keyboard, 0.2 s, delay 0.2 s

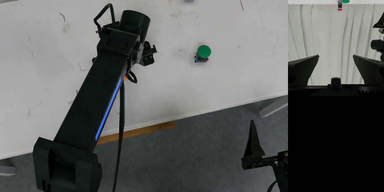R 273 572 121, -17 3 99, -99 1 -17, 84. L -59 701 313, -12 95 30, -94 -1 -35, 76. Camera 817, 0 95 30, 100 0 0

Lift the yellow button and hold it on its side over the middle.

L> a2 f18 w7 x1
